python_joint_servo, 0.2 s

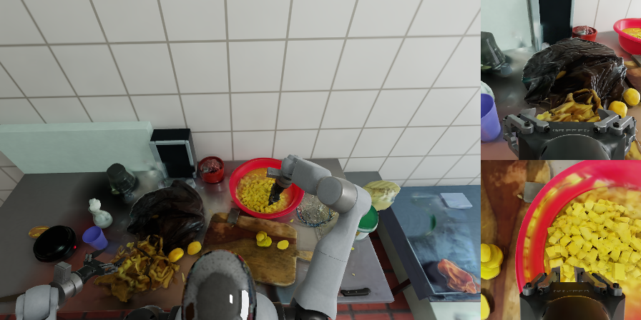R joints -121 -70 51 76 81 -11 -52, 563 -193 108, 4 26 -97, 99 -16 0, 23. L joints 142 -54 -112 -121 -53 35 52, 294 468 184, 75 -30 -59, -35 -93 2, 102. Camera -116 -41 1173, 68 -1 -74, -3 -100 -1
right.servo_j([-2.109, -1.220, 0.887, 1.331, 1.410, -0.198, -0.910])
right.gripper.move(0.023)
left.servo_j([2.486, -0.937, -1.960, -2.110, -0.919, 0.602, 0.901])
left.gripper.move(0.102)

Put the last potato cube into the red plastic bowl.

right.servo_j([-2.044, -1.212, 0.886, 1.343, 1.409, -0.212, -0.956])
right.gripper.move(0.027)
